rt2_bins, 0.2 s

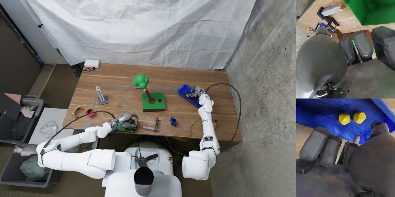R 700 -327 69, 16 41 -90, -86 51 8, 38, tips -32 -143 236, -29 -190 237, -7 -141 131, 15 -145 126, 32 -145 125. L 357 111 116, -5 -70 -71, 100 -4 -4, 27, tips -47 144 237, -48 179 238, -17 134 146, 1 139 144, 16 149 121. Camera -128 5 1299, 51 3 -86, 8 -100 2

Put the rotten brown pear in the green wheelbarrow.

0 128 128 128 128 128 128 145 128 128 128 128 128 128 128 128 128 128 128 128 128 128 128 124 143 125 142 126 105 206 128 128 128 128 128 128 128 128 128 128 128 128 128 128 128
